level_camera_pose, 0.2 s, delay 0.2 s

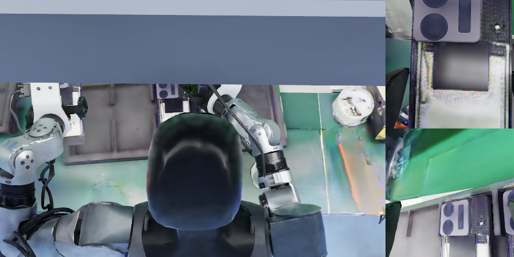R 3 950 459, -55 42 73, 70 70 13, 82. L -261 883 379, -6 67 74, 100 -1 8, 77. Camera 1044, 0 94 34, 100 0 0
R501738365445542573570570513082 L435721345494567574600499508077

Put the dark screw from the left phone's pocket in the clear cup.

R475743355449564557581558509082 L435721345494567574600499508066
